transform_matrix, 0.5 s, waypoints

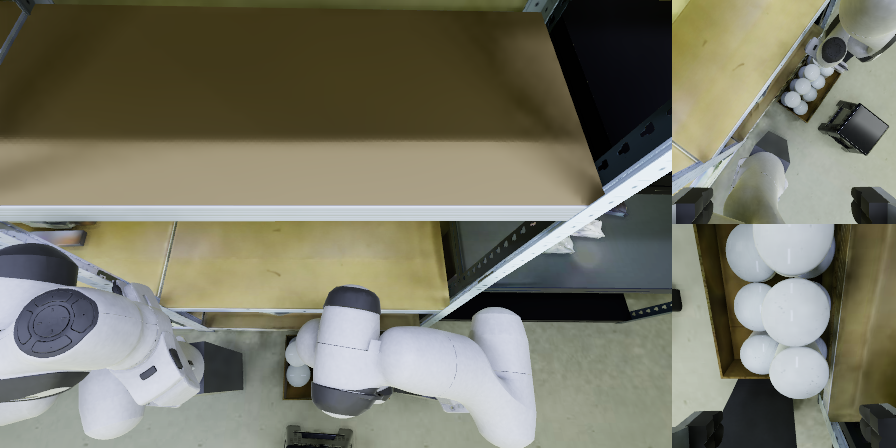R 63 -146 -175, 3 -32 -95, 100 6 1, 78. L 33 224 442, 2 -2 -100, -81 -59 0, 78. Camera -23 -48 1092, 41 0 -91, 2 -100 1
right matrix: -0.051 0.998 0.026 0.063 0.945 0.057 -0.322 -0.146 -0.323 0.008 -0.946 -0.175; gripper: 0.078
left matrix: 0.593 -0.805 0.018 0.033 -0.805 -0.593 -0.023 0.224 0.030 -0.001 -1.000 0.442; gripper: 0.078

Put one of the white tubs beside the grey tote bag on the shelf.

right matrix: -0.075 0.997 0.030 0.081 0.940 0.081 -0.331 -0.159 -0.332 0.003 -0.943 -0.233
